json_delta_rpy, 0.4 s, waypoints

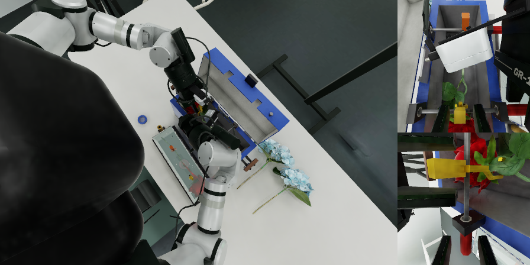R 265 64 203, -7 76 -64, 7 -64 -77, 31. L 350 86 218, 6 -64 -77, -99 -10 1, 27. Camera 202 -124 894, 12 18 -98, 82 -58 0

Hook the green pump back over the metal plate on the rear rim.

{"right": {"position": {"x": 1.5, "y": -16.3, "z": 12.9}, "rotation": {"roll": -0.1, "pitch": -0.1, "yaw": 0.0}, "grip": 0.50}, "left": {"position": {"x": -1.2, "y": 14.2, "z": 16.6}, "rotation": {"roll": 0.0, "pitch": -0.2, "yaw": 0.1}, "grip": 0.46}}
